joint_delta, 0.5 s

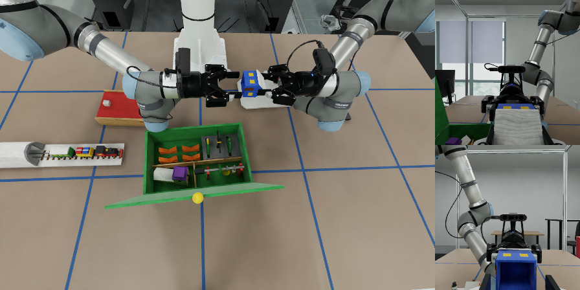R joints 29 -40 57 30 109 20, 413 115 271, 1 100 0, 100 -1 0, 73. L joints -40 -115 -71 -227 -117 -30, 412 175 271, -1 -100 0, -100 1 1, 57. Camera 804 7 707, -41 7 -91, 6 100 5

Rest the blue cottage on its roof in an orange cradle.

R496512489497498497501 L500500500500500500460
